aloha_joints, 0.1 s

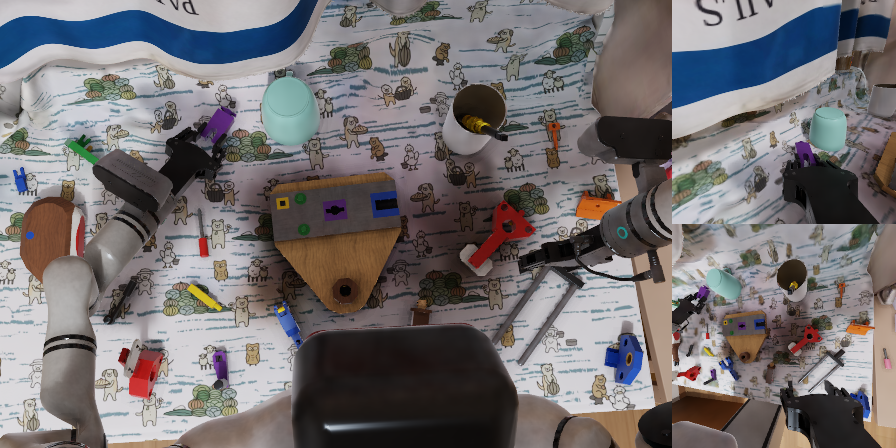R joints 22 64 -90 -116 -84 -105 225, 197 -252 194, -10 24 -96, 0 -97 -25, 64. L joints -2 -112 91 65 79 36 -82, 449 204 49, 77 -47 -43, -56 -83 -10, 30. Camera 109 28 964, 20 -1 -98, -7 -100 0
[-0.040, -1.959, 1.587, 1.128, 1.373, 0.624, -1.432, 0.47, 0.382, 1.123, -1.570, -2.019, -1.465, -1.839, 3.923, 1.00]

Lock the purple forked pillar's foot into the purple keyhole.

[0.022, -1.806, 1.756, 1.401, 1.680, 0.527, -1.682, 0.00, 0.382, 1.123, -1.570, -2.019, -1.465, -1.839, 3.923, 1.00]
